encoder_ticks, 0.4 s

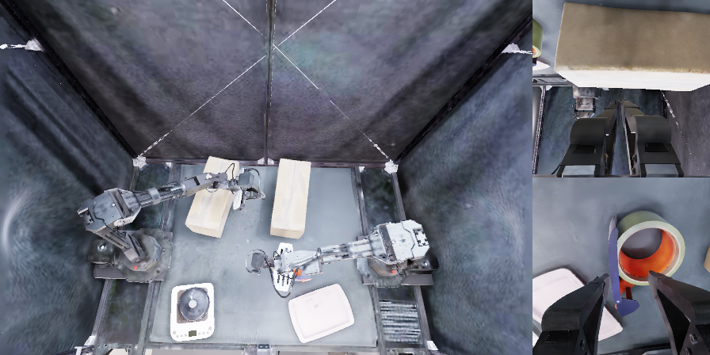R joints 8 14 8 -1 68 16, -54 -70 102, 1 -2 -100, 99 -13 2, 39. L joints 38 4 27 -80 33 100, 200 14 189, -4 -86 -51, 100 -4 -1, 0. Camera -176 11 1143, 43 -1 -90, 2 -100 2
2135,2202,2143,2037,2824,2232,39,2476,2097,2350,1139,2424,3186,0

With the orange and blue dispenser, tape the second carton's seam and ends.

2142,2206,2134,2034,2822,2236,38,2476,2097,2350,1139,2424,3186,0
